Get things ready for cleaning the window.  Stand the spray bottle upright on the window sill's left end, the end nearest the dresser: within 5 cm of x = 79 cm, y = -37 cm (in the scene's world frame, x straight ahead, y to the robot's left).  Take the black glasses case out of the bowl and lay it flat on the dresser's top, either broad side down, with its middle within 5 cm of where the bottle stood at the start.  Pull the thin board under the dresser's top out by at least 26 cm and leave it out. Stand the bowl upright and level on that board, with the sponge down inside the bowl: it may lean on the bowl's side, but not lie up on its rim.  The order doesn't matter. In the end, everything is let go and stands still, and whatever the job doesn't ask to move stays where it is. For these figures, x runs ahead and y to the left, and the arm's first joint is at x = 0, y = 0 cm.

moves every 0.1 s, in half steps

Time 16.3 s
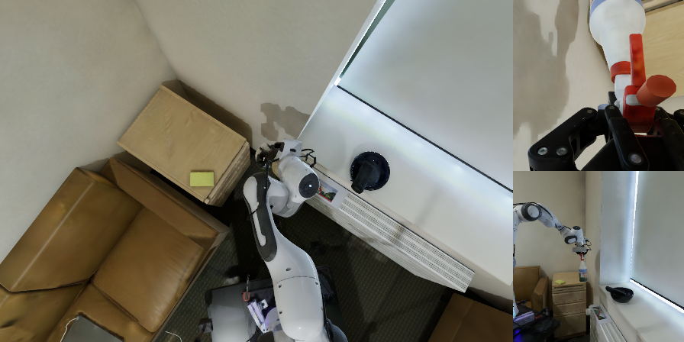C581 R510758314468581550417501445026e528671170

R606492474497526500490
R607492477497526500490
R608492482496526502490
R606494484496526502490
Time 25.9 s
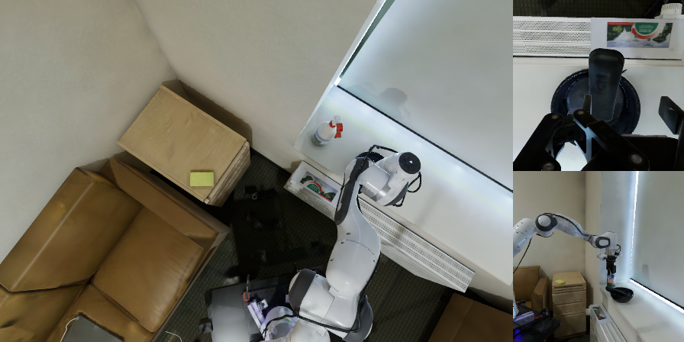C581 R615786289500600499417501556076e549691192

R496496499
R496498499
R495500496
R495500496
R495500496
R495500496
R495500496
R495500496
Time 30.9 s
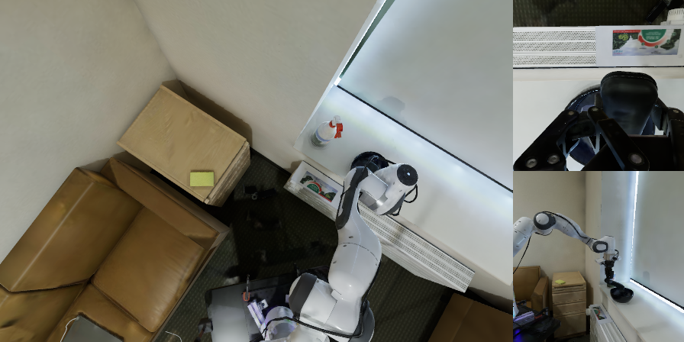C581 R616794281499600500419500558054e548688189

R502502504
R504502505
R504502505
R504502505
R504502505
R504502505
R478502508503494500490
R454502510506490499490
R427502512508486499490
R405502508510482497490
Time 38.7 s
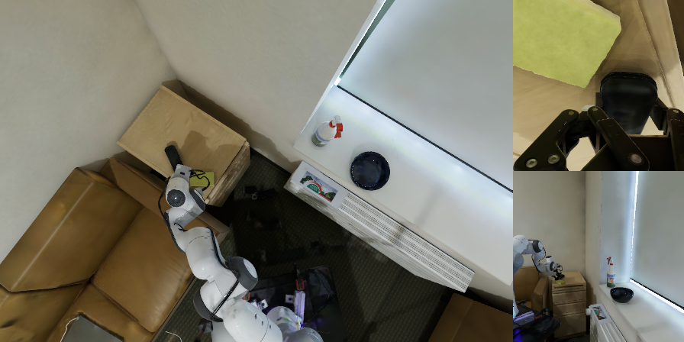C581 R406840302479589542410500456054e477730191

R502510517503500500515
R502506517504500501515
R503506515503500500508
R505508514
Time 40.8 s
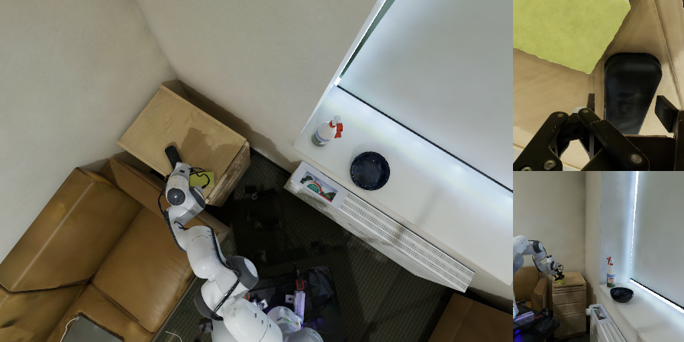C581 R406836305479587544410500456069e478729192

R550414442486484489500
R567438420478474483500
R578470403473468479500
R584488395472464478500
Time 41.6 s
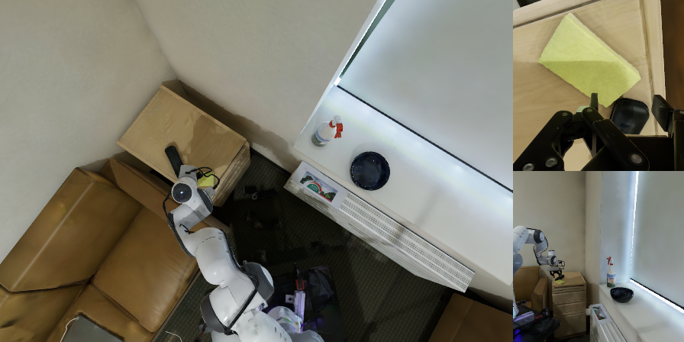C581 R423830288487597521424504435063e489707191

R570494403475462480500
R564494411476464482500
R554492420478468486500
R535490439485476491500
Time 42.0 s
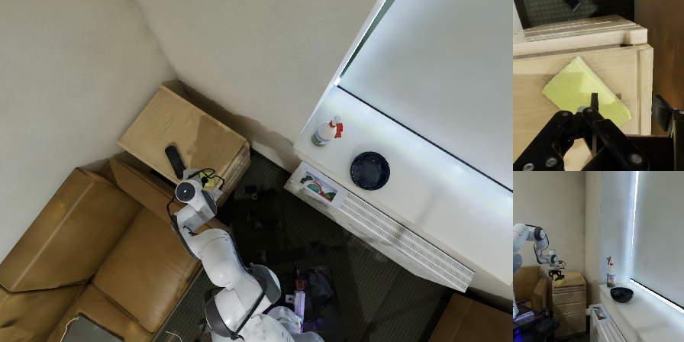C581 R432831278494599510434503425062e493702191

R530490448488480493500
R527490452489482494500
R526490454489482494500
R523490457489484494500
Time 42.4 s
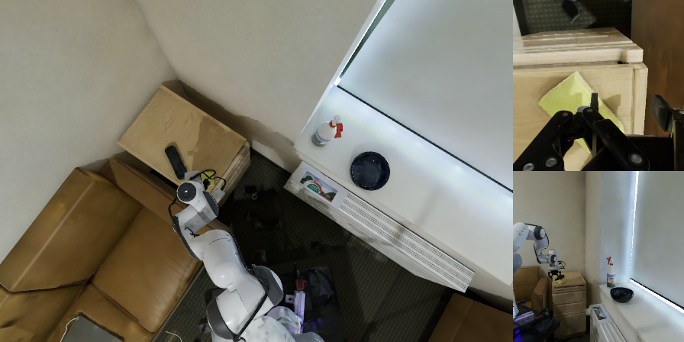C581 R435831274497600506439502421062e494700190

R522488459489486494500
R519488462491486495500
R519488462491486495500
R518488463491486495500
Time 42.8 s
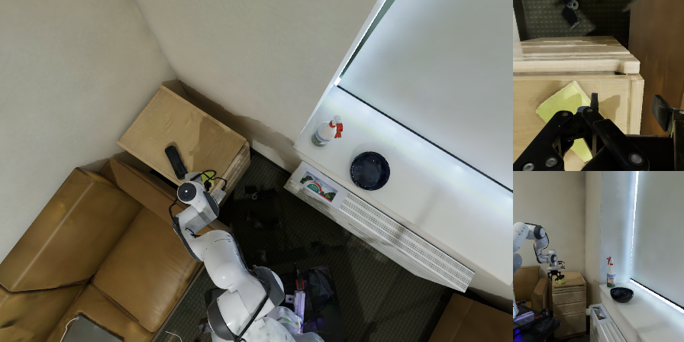C581 R438831272499600503442502419062e495699190

R515488468492488497500
R509488472494490498500
R506488476494492501500
R506488476494492501500
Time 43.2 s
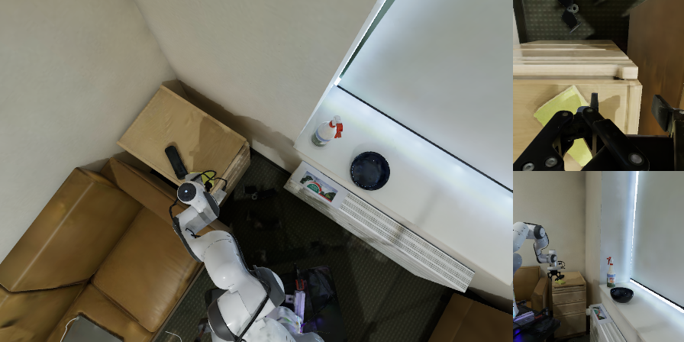C581 R438831271500600502443501418062e495698190

R504488478496492502500
R504486478496492502500
R505488481497494500500
R503490487
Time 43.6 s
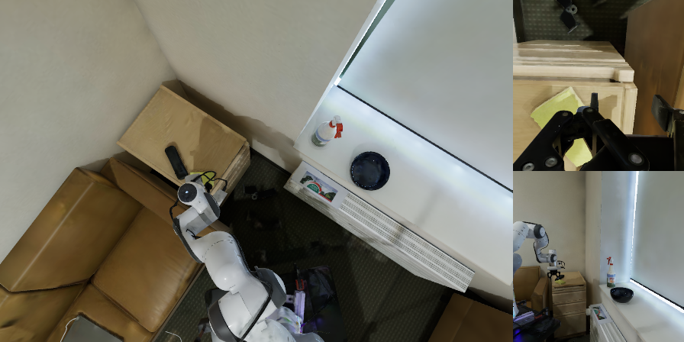C581 R439830269500600500446500416062e496697189

R502494491
R498498496
hold
R499504502
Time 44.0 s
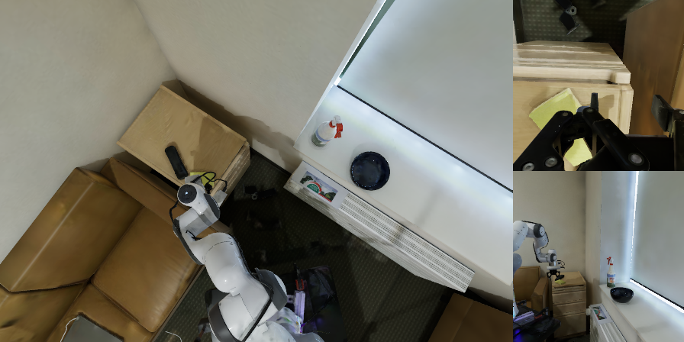C581 R439829268500600500446500416062e496696188

R498504503
R498504503
R498504503
R498504503
R498504503
R498504503
R498504503
R504524498
R512544494
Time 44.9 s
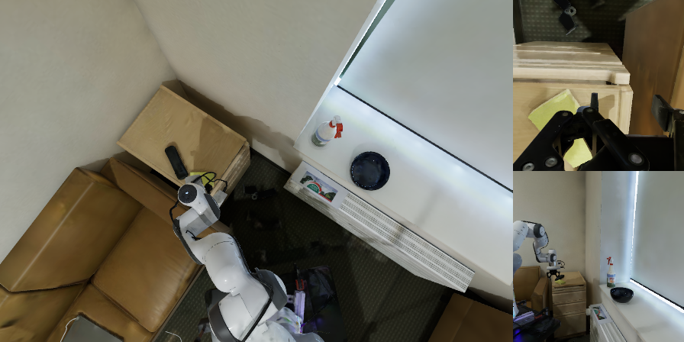C581 R440830267500600499446500416062e496697189

R517568491
R517586491
R511588496
R503586502
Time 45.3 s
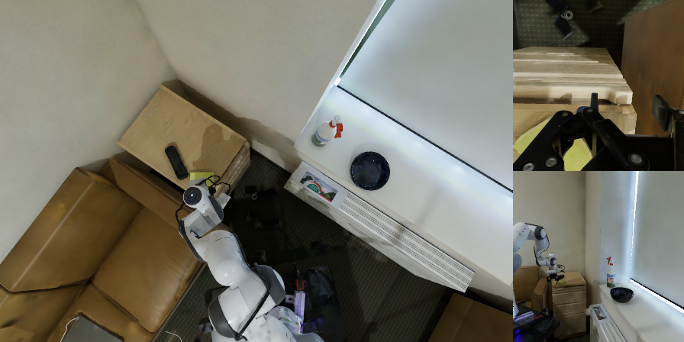C581 R442840265501600498446499416062e495700191

R495566509
R492550514
R490532520
R488522521
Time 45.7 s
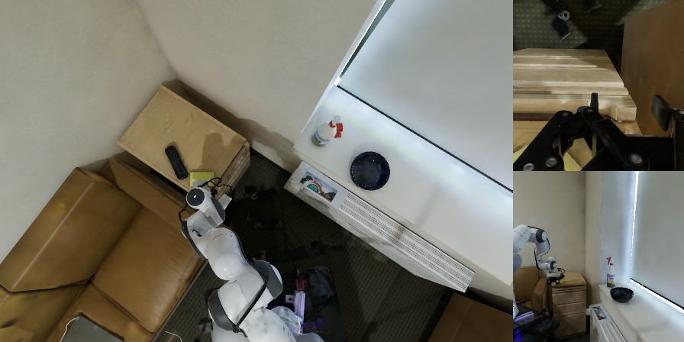C581 R442849264500600498445498416062e494705194

R490514520
R491510518
R492508517
R493506515
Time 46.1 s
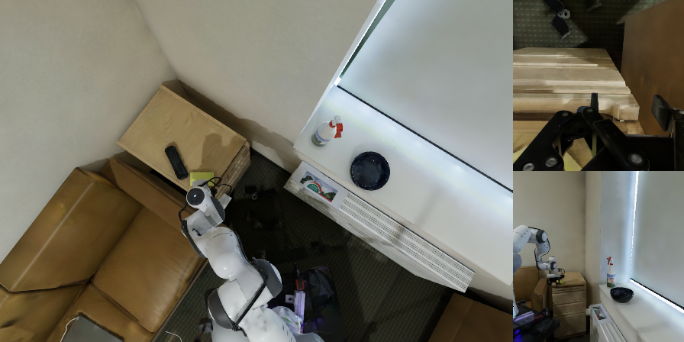C581 R442850265500600498445498416062e494706194

R495506514504498501460
R493506512504498501460
R494506511504498501460
R497506508503498500460
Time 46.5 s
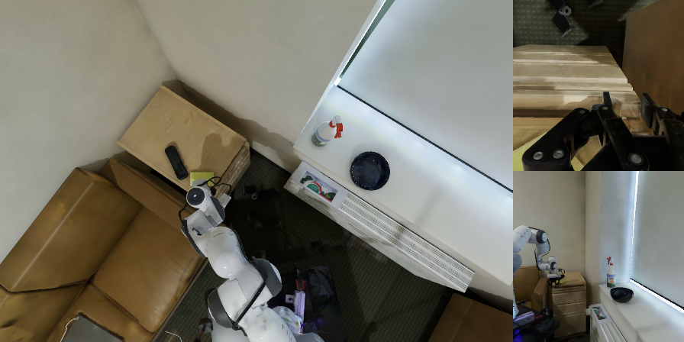C581 R441850266499600499446499416036e493707194

R499504504501498498463
R505500509501498498467
R505500509501498498467
R505500509501498498467
R526500495
R546500483
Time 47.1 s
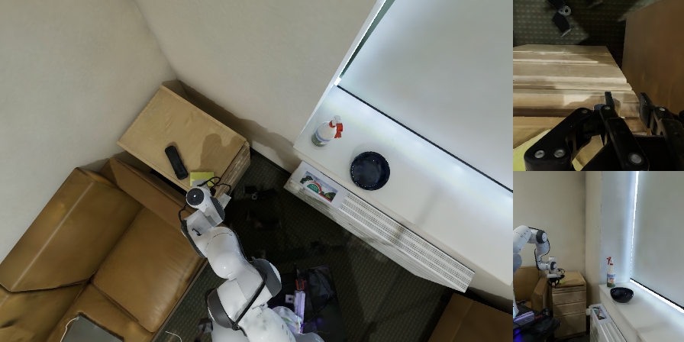C581 R441850265499600499446499416034e493707194

R571500467
R596500451
R620500436
R635500427
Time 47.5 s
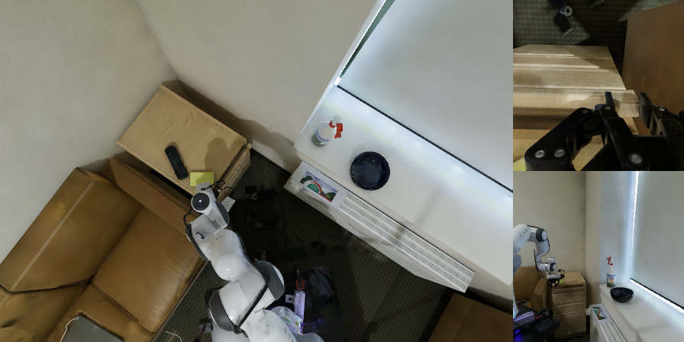C581 R446850262497600501446500416033e496703193

R641500422496500495490
R641498422496500495490
R643498421496500495490
R641498422496500495490
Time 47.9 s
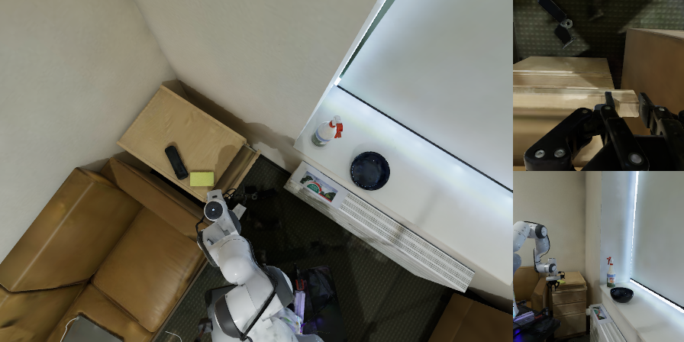C581 R459850254497600501446499416033e501697191

R640498424496500495490
R640498424496500495490
R639498425496500495490
R637496424496500495490
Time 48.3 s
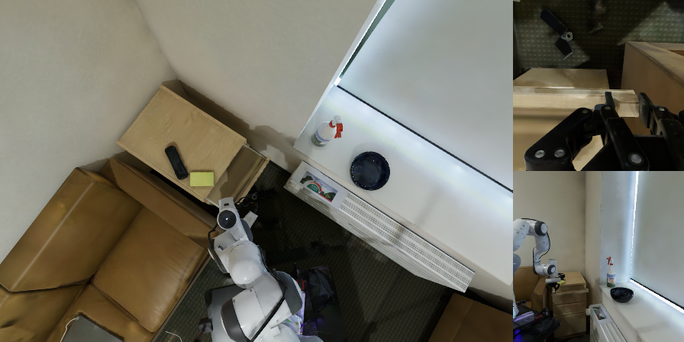C581 R470850247497600501446499416033e505692190

R637496424496500495490
R637496424496500495490
R636496426496500495490
R635496427496500495490
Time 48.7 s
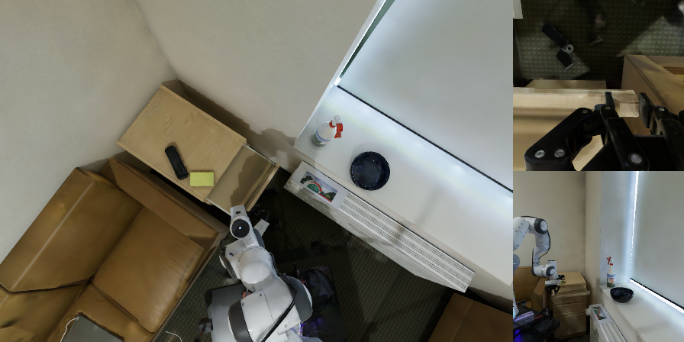C581 R485850237498600501446500416033e511688188

R634496429496500495490
R627494431
R606494445
R595494452
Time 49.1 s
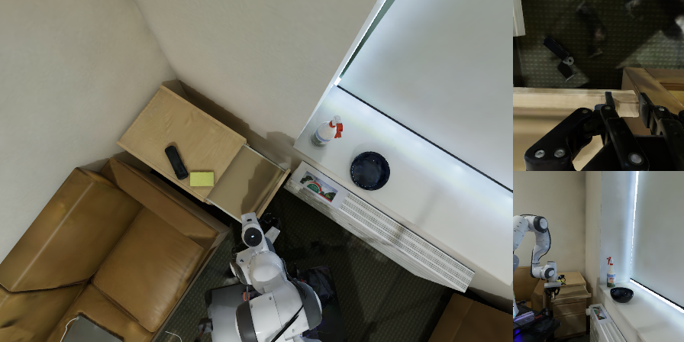C581 R497850230498600501446500416033e515685187

R585494459
R570494468
R565494472
R562494475
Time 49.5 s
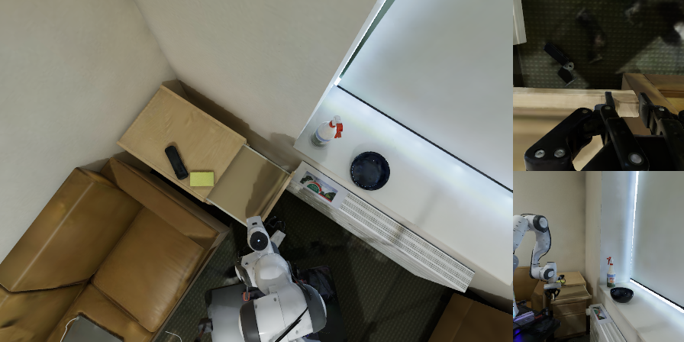C581 R502850226499600500446500416033e518684186

R554494479
R549494482
R544494486
R533494493
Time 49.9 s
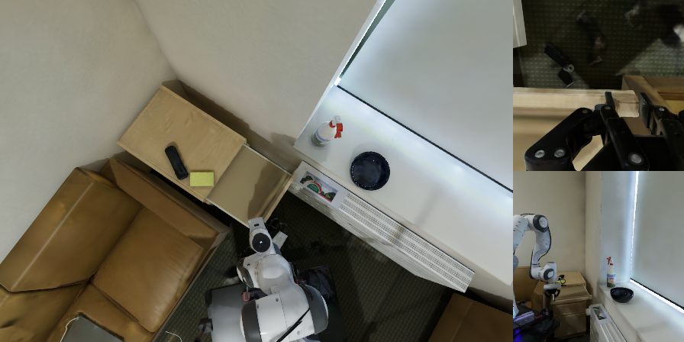C581 R504850225499600500446500416033e519684186

R527494498
R520494500
R516494502
R511494506
R508494509
R508494509
R508494509
R508494509
R508494509
R508494509
R508494509
R508494509
R508494509
R508494509
R508494509
R508494509
R508494509
R508494509
R508494506498500499514
R506494505498500499512
R506494505500500497524
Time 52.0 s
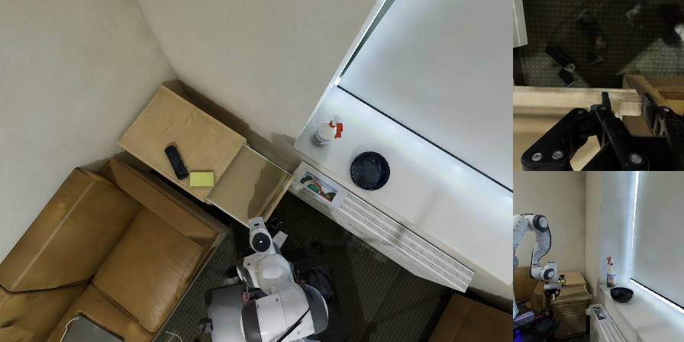C581 R504850226499600501446500416044e519684186

R507494501497500498516
R507472491497500498508
R505448486
R513406490
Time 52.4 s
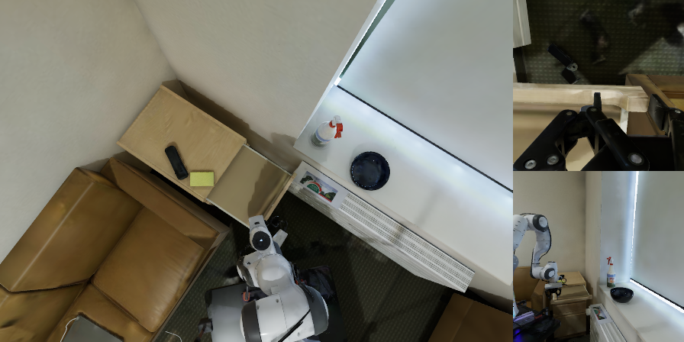C581 R504848228499600501446501416057e519682184

R523370493498498496500
R547362498501498496500
R568370500505498494500
R581390497505500494500
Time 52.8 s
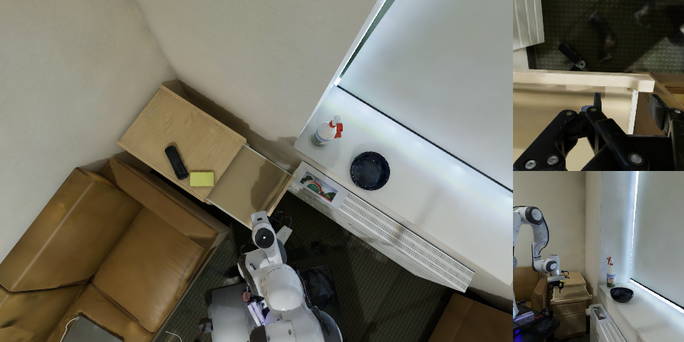C581 R509832234501600504446504416057e524673173

R584410497505500494500
R581422497503500492500
R578428500503498492500
R577430502503498492500
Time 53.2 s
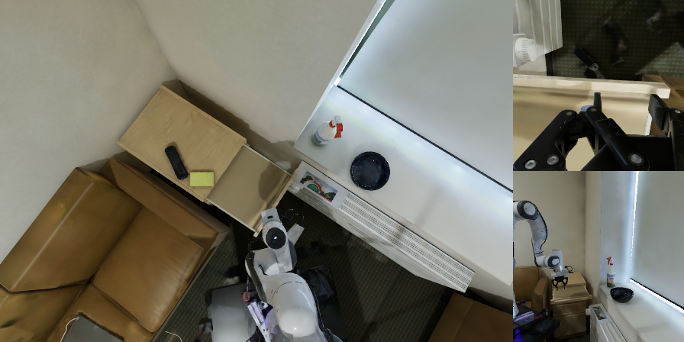C581 R520822238503600508446508416057e528668164

R579430503505498494500
R580430504505498494500
R581430507505498494500
R582434508503500492500
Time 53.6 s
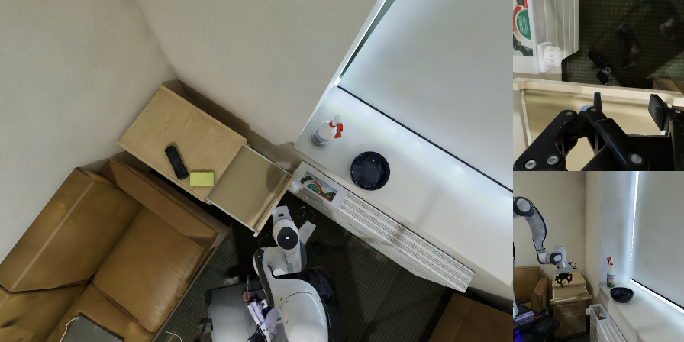C581 R530815242505599512448513416057e530665158

R581436513503500492500
R582442515502500494500
R585448518502500494500
R585452518502500494500
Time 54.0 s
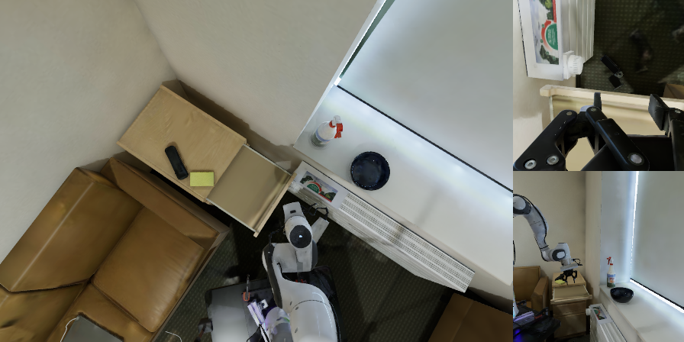C581 R544806248509598516448518417057e533664154

R587458519
R585462521500498497500
R584466522500500497500
R583472524
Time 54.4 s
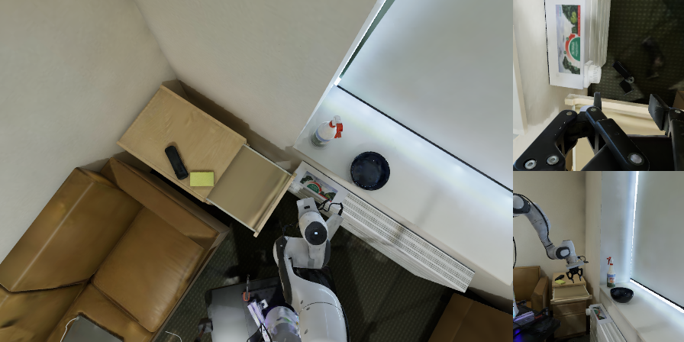C581 R557800253511598519449522417057e535664153

R583482527
R582488528
R584496532
R584502535
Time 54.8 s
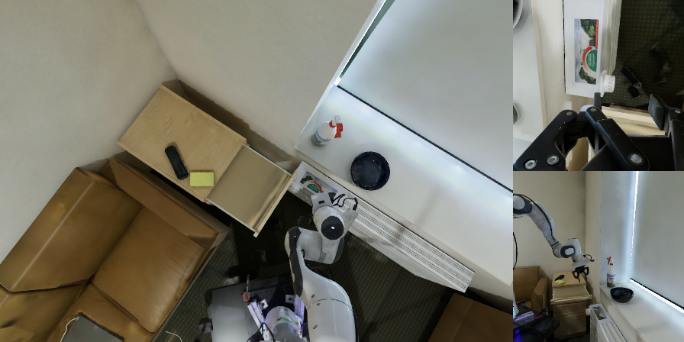C581 R570797259512597520449523417057e537665156

R586504536
R585506538
R585506538
R583506539
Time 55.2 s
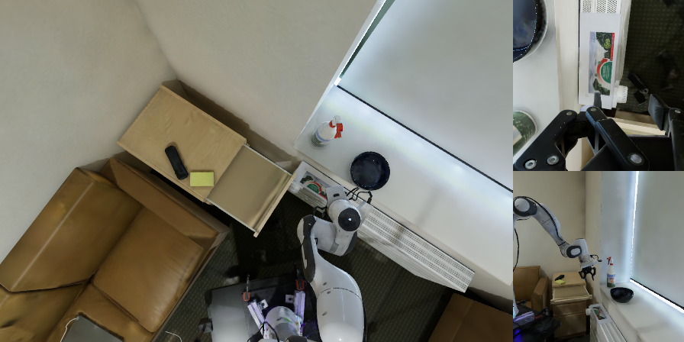C581 R582797264512597519449523417057e540668162

R583506539498500503495
R585506541498500503495
R583506539
R583506539496500505500
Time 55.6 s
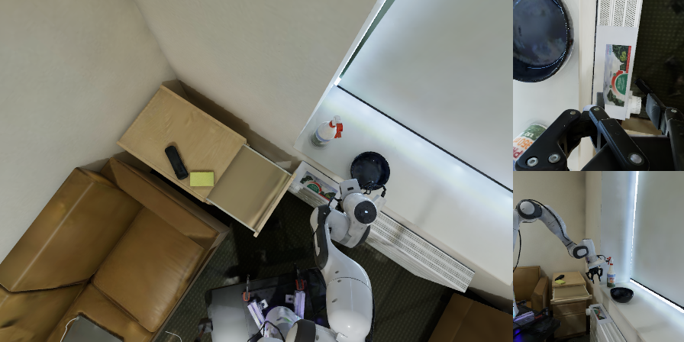C581 R597797271513597520450524417051e545672169

R582504541496500505500
R577504542496500505500
R555504533498500506500
R545506527497500508500
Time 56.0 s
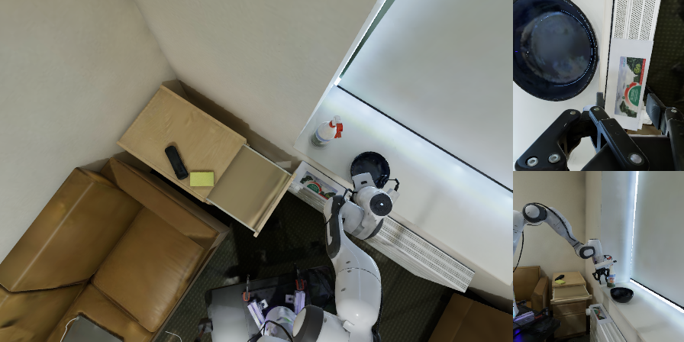C581 R609797276514597519450524417051e550676174

R536504523497502508500
R531502522497502508500
R527502518498502506500
R521502516498500506500
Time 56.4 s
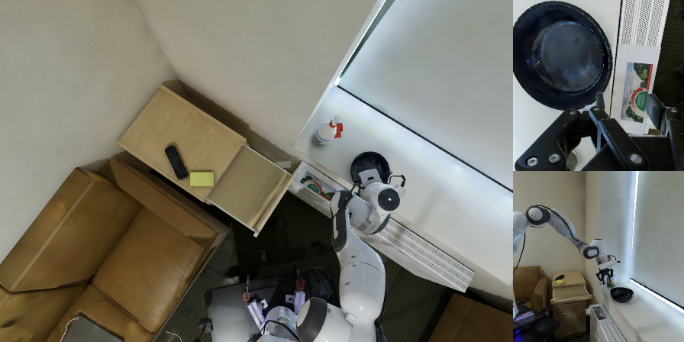C581 R615797280514597519450523417051e552679177

R516502512499500507500
R513502510499500507500
R512500507499500507500
R509500507499502507500
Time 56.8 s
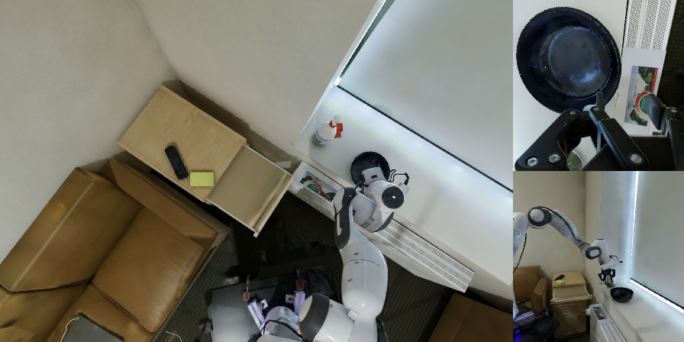C581 R618797281514597519450523417051e554681179

R508500506498502509500
R502500504498502509500
R496502502499500507500
R493502499499500507500
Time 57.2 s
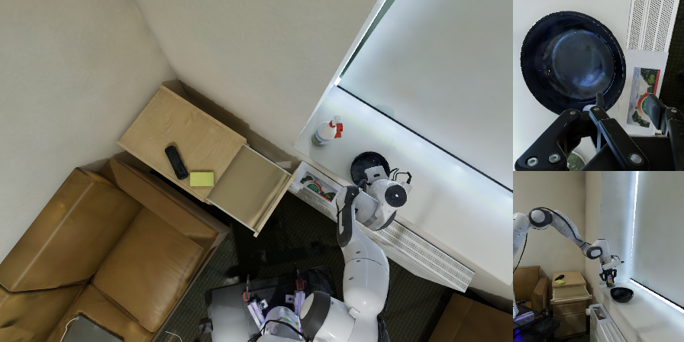C581 R620797282514597519450523417051e555682180

R490502497499500507500
R491500498499502507500
R491498498499502507500
R492498497
